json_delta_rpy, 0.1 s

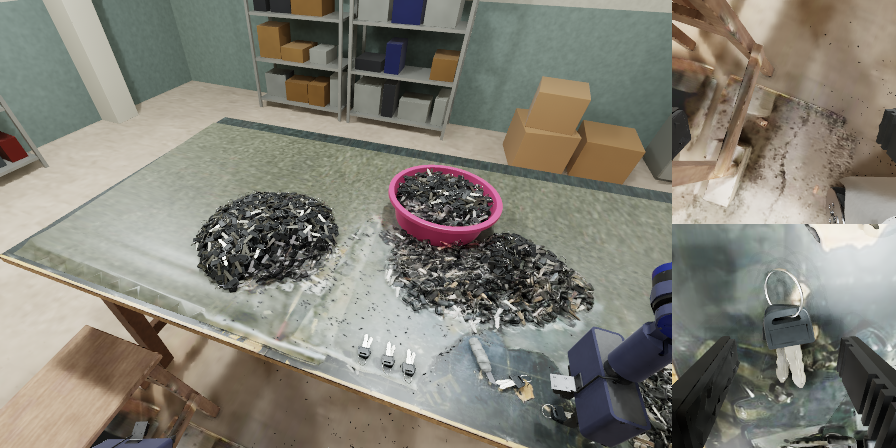R 426 -426 40, 0 0 -100, 93 -37 0, 44. L 444 434 -233, 51 1 -86, 2 -100 0, 82. Base. Camera 217 0 669, 75 -1 -67, 0 -100 1

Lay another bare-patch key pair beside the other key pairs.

{"right": {"position": {"x": 0.5, "y": 0.4, "z": -6.1}, "grip": 0.54}}
